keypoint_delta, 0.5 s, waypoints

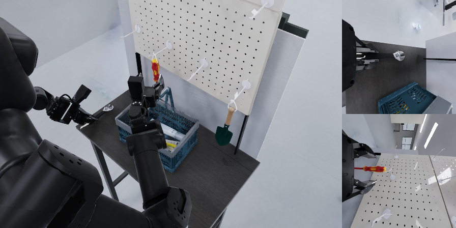R -76 663 767, 17 -5 98, 98 -6 -18, 69. L -373 982 835, 38 82 43, 75 0 -66, 21. Camera 1013, 0 75 66, 100 0 0

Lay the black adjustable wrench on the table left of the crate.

R495497512502505503510515497 L502512500484500514516500486
